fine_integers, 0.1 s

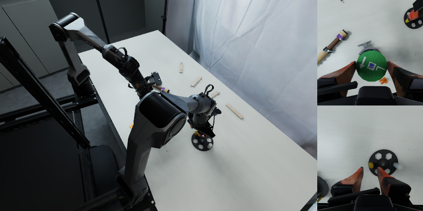R 358 -227 51, 13 2 -99, 6 -100 -2, 34. L 239 -5 109, 31 -11 -95, -32 -95 1, 82. Camera 14 -423 688, 33 51 -79, 84 -54 1
35781,-22717,5067,-31127,-847,-2063,3388,23926,-474,10859,30007,-4864,5008,8160

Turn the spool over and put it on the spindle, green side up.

35992,-22945,4737,-31219,-893,-2130,3292,24226,-293,10673,30018,-4890,5310,4110
